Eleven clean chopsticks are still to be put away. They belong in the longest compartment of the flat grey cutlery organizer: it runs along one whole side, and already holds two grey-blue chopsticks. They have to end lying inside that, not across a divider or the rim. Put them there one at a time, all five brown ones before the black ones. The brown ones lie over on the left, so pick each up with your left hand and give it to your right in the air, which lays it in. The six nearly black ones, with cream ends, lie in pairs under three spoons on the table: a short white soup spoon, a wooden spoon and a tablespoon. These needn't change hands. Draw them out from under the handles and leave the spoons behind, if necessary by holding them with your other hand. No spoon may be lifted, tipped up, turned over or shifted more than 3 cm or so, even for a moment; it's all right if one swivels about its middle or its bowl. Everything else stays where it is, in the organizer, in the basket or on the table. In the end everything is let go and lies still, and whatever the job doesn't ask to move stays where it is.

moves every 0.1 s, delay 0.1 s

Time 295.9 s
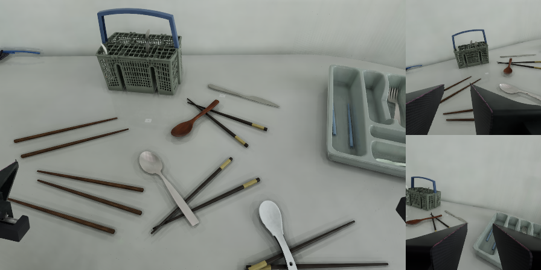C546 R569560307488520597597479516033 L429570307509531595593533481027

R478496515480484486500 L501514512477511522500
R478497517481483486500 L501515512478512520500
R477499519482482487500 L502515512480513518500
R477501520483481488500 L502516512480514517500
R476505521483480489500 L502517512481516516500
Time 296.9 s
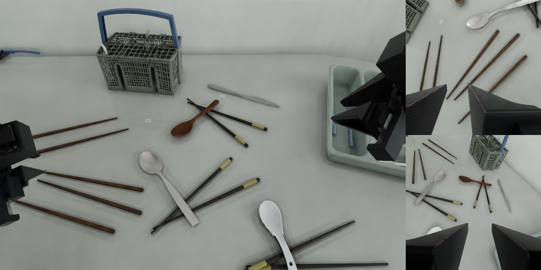C546 R547562325457574551550473582033 L432586317511586549532544416026

R468529525483474496500 L504533511478525511500
R467533525483474497500 L503535512477527510500
R469536520484477498500 L503539509476527508500
R472535517486480500500 L503541508477527506500
R479527512490485501500 L502535505481521504500
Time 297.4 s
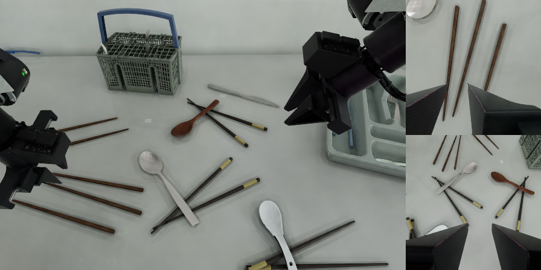C546 R533576334447584511510494599033 L434601321511599510481512403026

R485520508493490500500 L501527503486515503500
R491511504496495500500 L500515502493508501500
R494504501498497500500 L500506502497502500500
R497501499 L499501502
R497501499 L499499503
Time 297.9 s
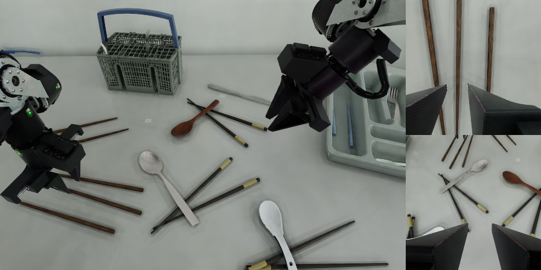C546 R530581337447585502503500600033 L435608321509600497468500405026

R497501498 L499500501
R498502498
R498501499
hold
hold
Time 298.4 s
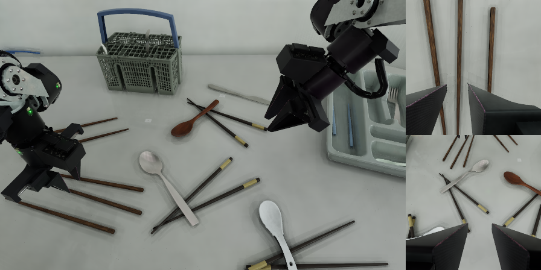C546 R530581337447585501502500600033 L435608321509600497468500405026

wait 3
L499503500500501500500
L499506500
L499507500
L499508500500501500500
L498509499
